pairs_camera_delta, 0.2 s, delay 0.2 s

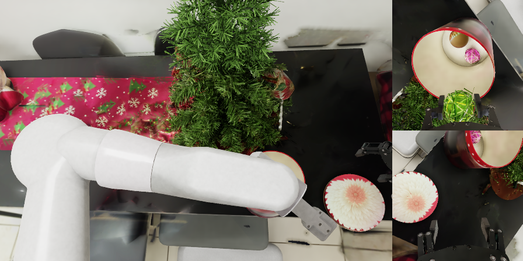R 398 77 604, -30 26 92, -66 -75 0, 69. L 155 111 644, 19 14 97, -61 79 1, 47. Camera 856, -11 -40 -91

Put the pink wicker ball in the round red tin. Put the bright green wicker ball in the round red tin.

R: position x=+9 y=-1 z=-2 rotation rx=+0.0 ry=+0.1 rz=+0.2 grip=+1 | L: position x=+9 y=-5 z=-3 rotation rx=+0.8 ry=-0.1 rz=+0.5 grip=-13
